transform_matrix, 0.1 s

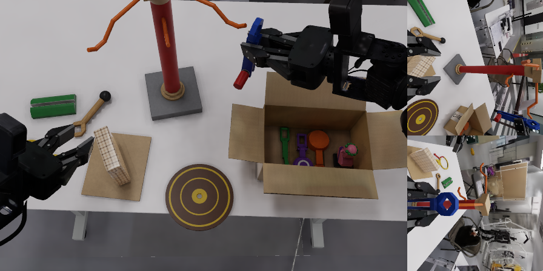R 544 -15 324, 38 88 -29, 92 -40 -1, 19. L 391 278 220, 77 -39 -50, -45 -89 0, 37. Camera 137 33 861, 40 4 -91, 9 -100 0
right matrix: 0.124 0.916 0.380 0.544 0.267 -0.400 0.877 -0.015 0.956 -0.007 -0.294 0.324; gripper: 0.019
left matrix: 0.447 -0.449 0.774 0.391 -0.229 -0.893 -0.387 0.278 0.865 -0.004 -0.502 0.220; gripper: 0.037

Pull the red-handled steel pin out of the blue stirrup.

right matrix: 0.118 0.916 0.384 0.550 0.264 -0.401 0.877 -0.003 0.957 -0.003 -0.289 0.323; gripper: 0.000
left matrix: 0.448 -0.449 0.773 0.391 -0.228 -0.894 -0.387 0.278 0.865 -0.003 -0.502 0.221; gripper: 0.036
